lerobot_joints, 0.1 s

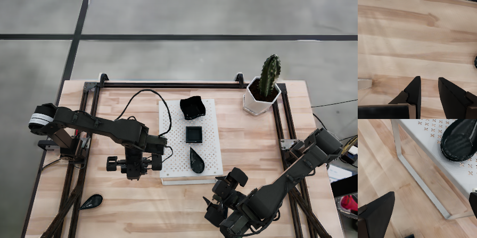R joints 40 108 90 -62 43 69, -160 -88 179, 44 54 -72, 82 -56 8, 74. L joints -6 96 76 -74 29 77, -118 185 158, -48 9 -88, -8 99 14, 15. Camera -305 24 1040, 43 0 -90, 1 -100 0
{"right_j1.pos": 40.2, "right_j2.pos": 107.7, "right_j3.pos": 89.7, "right_j4.pos": -62.1, "right_j5.pos": 42.9, "right_j6.pos": 68.6, "right_grip.pos": 92, "left_j1.pos": -6.1, "left_j2.pos": 95.8, "left_j3.pos": 75.7, "left_j4.pos": -73.9, "left_j5.pos": 29.0, "left_j6.pos": 77.0, "left_grip.pos": 18}

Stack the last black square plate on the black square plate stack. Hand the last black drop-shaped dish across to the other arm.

{"right_j1.pos": 41.0, "right_j2.pos": 107.6, "right_j3.pos": 88.1, "right_j4.pos": -60.2, "right_j5.pos": 41.3, "right_j6.pos": 67.9, "right_grip.pos": 93, "left_j1.pos": -7.6, "left_j2.pos": 95.2, "left_j3.pos": 73.4, "left_j4.pos": -73.0, "left_j5.pos": 29.0, "left_j6.pos": 77.7, "left_grip.pos": 17}
